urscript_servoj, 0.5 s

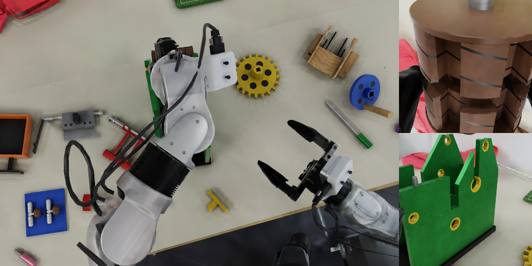R joints -17 -91 60 -24 58 -57 -6, 260 -134 164, 80 60 10, 60 -80 0, 81. L joints -124 20 -86 43 -7 45 -72, 414 8 227, 54 3 -84, -84 12 -53, 58. Camera 149 32 835, 24 -7 -97, -27 -96 0
servoj([-0.2979, -1.5796, 1.0526, -0.4265, 1.0181, -0.9876, -0.1085]) # right
rq_move(3) # right
servoj([-2.1681, 0.3512, -1.5083, 0.7552, -0.1271, 0.7839, -1.2515]) # left
rq_move(75) # left

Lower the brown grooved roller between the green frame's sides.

rq_move(0) # right
servoj([-2.1041, 0.3410, -1.5090, 0.7094, -0.1299, 0.8308, -1.1951]) # left
rq_move(200) # left
